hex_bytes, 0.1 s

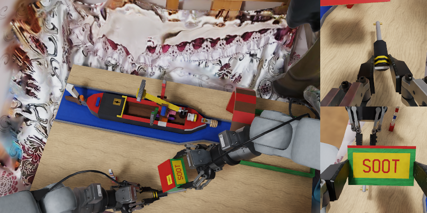R 45 1004 244, -67 73 -11, -20 -4 98, 76. L -12 1113 205, 82 55 17, 20 1 -98, 19. Camera 1290, 0 92 40, 100 0 0

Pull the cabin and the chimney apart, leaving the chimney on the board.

81B8557957F68B47E9A6C7E3812839800800800FFF
